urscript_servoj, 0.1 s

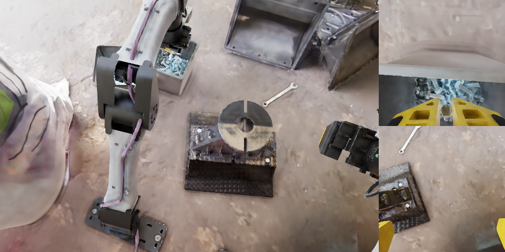R joints -13 77 97 -83 -5 -11, 275 -215 299, 46 -2 -89, -1 -100 1, 94. L joints 8 130 125 -76 -2 3, 469 237 119, 15 5 -99, 9 -100 -4, 10. Camera 17 30 785, 35 11 -93, 37 -93 3
servoj([-0.2197, 1.3430, 1.6997, -1.4505, -0.0874, -0.1851]) # right
rq_move(0) # right
servoj([0.1317, 2.2686, 2.1779, -1.3317, -0.0298, 0.0500]) # left
rq_move(229) # left

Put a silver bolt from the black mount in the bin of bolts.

servoj([0.1412, 2.2929, 2.1595, -1.3133, 0.0000, 0.0543]) # left
rq_move(195) # left
